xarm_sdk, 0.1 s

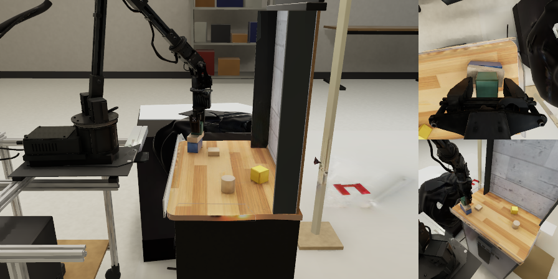R 235 125 70, 0 0 -100, 21 98 0, 45. Camera 198 -774 359, 7 94 -35, 100 -8 0
arm.set_servo_cartesian([235.4, 125.1, 69.7, 180.0, 0.1, 167.8])
arm.set_gripper_position(742)

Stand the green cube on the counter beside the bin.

arm.set_servo_cartesian([235.3, 125.0, 65.1, 180.0, 0.0, 167.4])
arm.set_gripper_position(299)
